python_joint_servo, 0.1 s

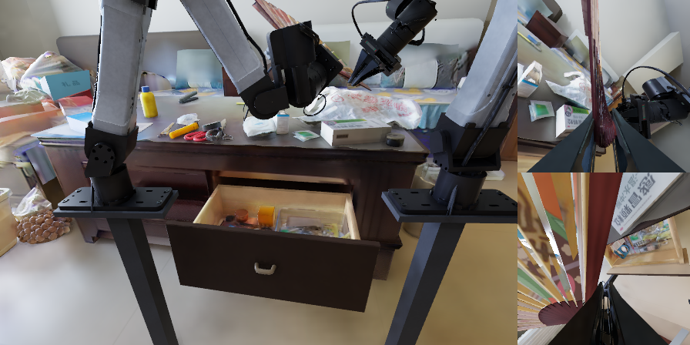R joints 4 81 68 -60 -36 48, 281 -191 707, 19 61 -77, -57 -57 -59, 9. L joints -79 111 51 72 -60 -38, 226 -98 742, 94 -32 10, -28 -60 74, 21. Camera -408 1 801, 89 7 -45, 6 -100 -3
right.servo_j([0.064, 1.413, 1.181, -1.055, -0.637, 0.846])
right.gripper.move(0.009)
left.servo_j([-1.379, 1.934, 0.887, 1.250, -1.049, -0.668])
left.gripper.move(0.021)

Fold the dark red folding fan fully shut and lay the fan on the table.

right.servo_j([0.120, 1.441, 1.281, -0.917, -0.679, 0.624])
left.servo_j([-1.387, 1.934, 0.889, 1.238, -1.022, -0.679])
left.gripper.move(0.010)
